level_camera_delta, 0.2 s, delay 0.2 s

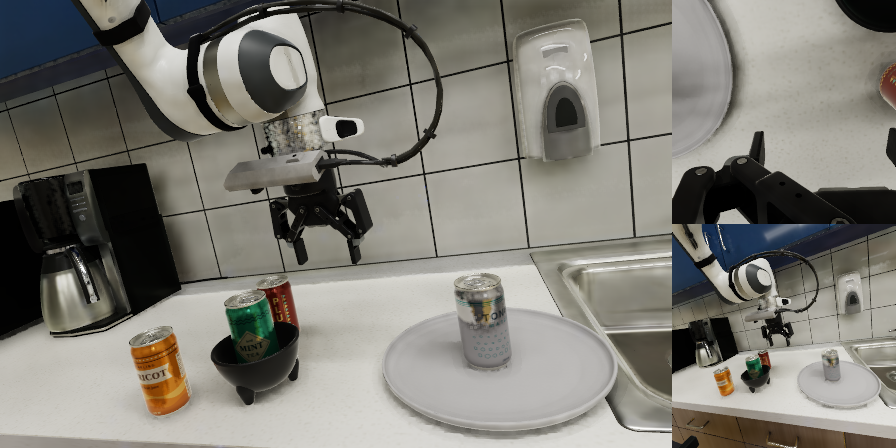R -41 160 589, 3 99 11, -89 -2 46, 88. Camera 293, -3 17 98, 98 19 0

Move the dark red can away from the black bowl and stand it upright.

R439492526504491496499
